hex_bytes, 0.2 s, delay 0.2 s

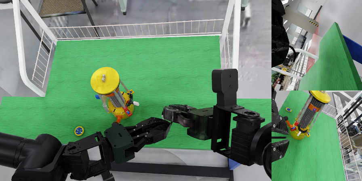R -22 683 235, -60 64 49, 80 54 28, 14. L -28 690 196, 84 34 42, -53 43 73, 5. Camera 874, -15 91 39, 99 16 0

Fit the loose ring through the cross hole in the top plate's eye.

800800800800800800D87800800800800800800FFF
